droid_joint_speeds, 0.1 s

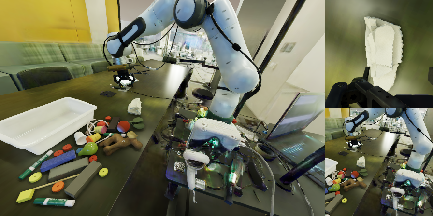R joints -7 39 -4 -88 -4 114 61, 633 -130 196, -23 -6 -97, 90 35 -24, 86. Camera 201 565 531, 16 -84 -52, -95 -27 15

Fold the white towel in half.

[0.00, 0.00, 0.00, 0.01, 0.00, 0.00, 0.00, 0.00]
